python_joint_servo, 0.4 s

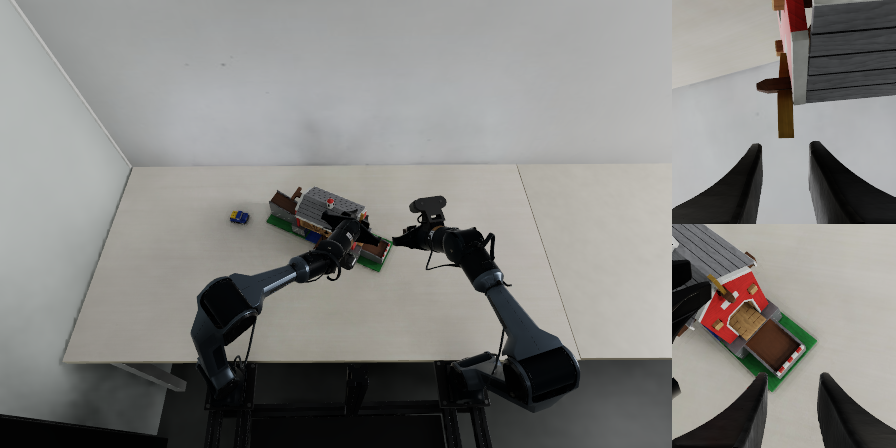R joints 18 71 -56 10 41 1, 317 -175 244, 60 26 -76, 24 -96 -14, 30. L joints -51 104 -69 88 21 84, 390 -46 202, 78 -39 -48, 48 87 8, 27. Camera -170 17 1070, 53 0 -85, -1 -100 -1
right.servo_j([0.321, 1.247, -0.982, 0.169, 0.711, 0.018])
right.gripper.move(0.030)
left.servo_j([-0.888, 1.822, -1.209, 1.530, 0.358, 1.473])
left.gripper.move(0.027)

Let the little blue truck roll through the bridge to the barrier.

left.servo_j([-0.755, 1.708, -1.190, 1.266, 0.270, 1.472])
left.gripper.move(0.067)
